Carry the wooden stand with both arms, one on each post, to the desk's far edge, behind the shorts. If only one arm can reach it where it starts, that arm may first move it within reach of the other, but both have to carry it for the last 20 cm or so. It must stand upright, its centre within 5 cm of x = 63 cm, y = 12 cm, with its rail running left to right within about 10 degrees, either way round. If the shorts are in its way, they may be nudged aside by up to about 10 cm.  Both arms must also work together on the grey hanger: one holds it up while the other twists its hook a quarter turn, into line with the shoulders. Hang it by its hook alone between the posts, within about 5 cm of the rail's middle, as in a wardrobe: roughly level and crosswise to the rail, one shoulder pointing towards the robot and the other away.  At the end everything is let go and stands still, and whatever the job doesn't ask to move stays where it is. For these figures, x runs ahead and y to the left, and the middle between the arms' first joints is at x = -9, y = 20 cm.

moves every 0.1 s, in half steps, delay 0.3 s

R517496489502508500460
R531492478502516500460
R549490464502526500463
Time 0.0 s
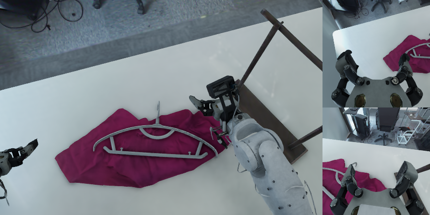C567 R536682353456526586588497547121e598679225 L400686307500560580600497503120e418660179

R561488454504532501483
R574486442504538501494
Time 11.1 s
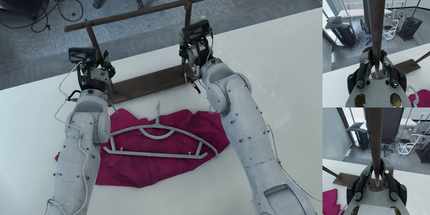C567 R517668391453513587588499548015e573667259 L457674374501515599600497500013e451654230

R498510498 L498506498
R500508498 L498506498
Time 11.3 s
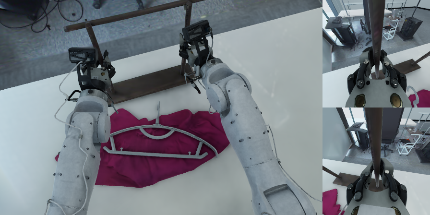C567 R517668391453513587588499548015e573667259 L457674374501515599600497500013e451654230

R500508498 L498504498
R500506500 L498504498
R498504500 L498504500
L498504500
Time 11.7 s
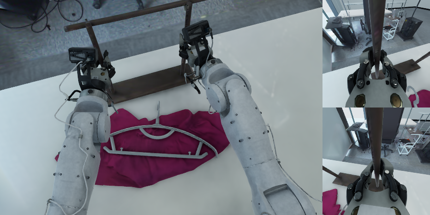C567 R517668391453513587588499548015e573667259 L457675374501515599600497500014e451654230

hold
hold
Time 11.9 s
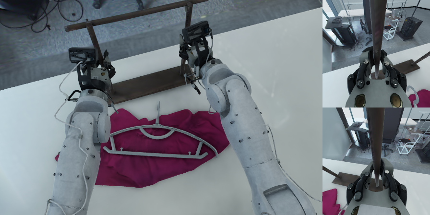C567 R517669391453514587588500548015e573667259 L457675374501515599600497500014e451654230

R500500500500500500531 L498502500500498500533
R500500500500500500531 L498502500500498500533
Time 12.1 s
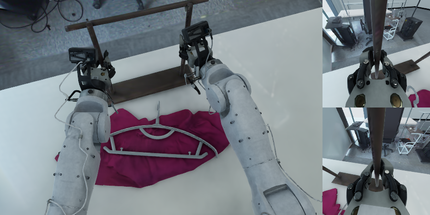C567 R517669391453514587588500548015e573667259 L457675374501515599600497500014e451654230

R500498500500500500526 L500500500500500500526
R500498500500500500507 L504492501502502500507
L502492500
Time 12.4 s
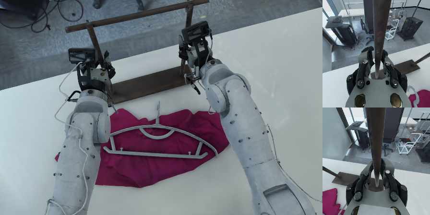C567 R517670391453514587588500548028e573667259 L456676374500516599600497501029e451654230

L502492502
L500496502
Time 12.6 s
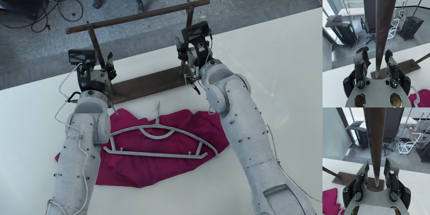C567 R517670391453514587588500548044e573667259 L456676373500516599600496501045e451654229

R510494482 L501494478
R520490463 L502492455
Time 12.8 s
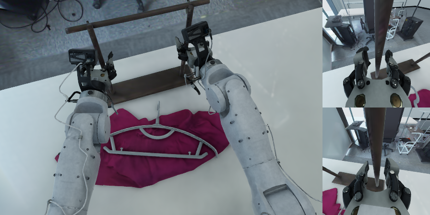C567 R517670391453514587588500548045e573667259 L456676373500516599600496500045e451654229

R536492440 L500492424
R545494424 L502490404502502502500
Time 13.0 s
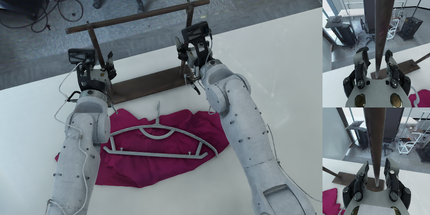C567 R517669390453514587588500548045e573668258 L456675373500516599600496500045e450655228

R524518407488510497500 L501490400503518515500
R502542396477520495500 L498490403505530526500
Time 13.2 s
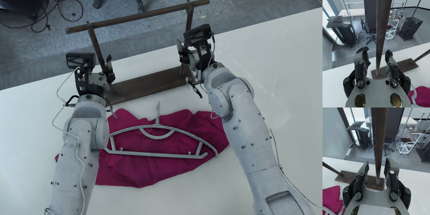C567 R519668386452514587588500548045e575671254 L456674368500516599600496501045e448659223

R460562401468524495500 L486494425505536532500
R441572415464526494500 L490498445507538532500
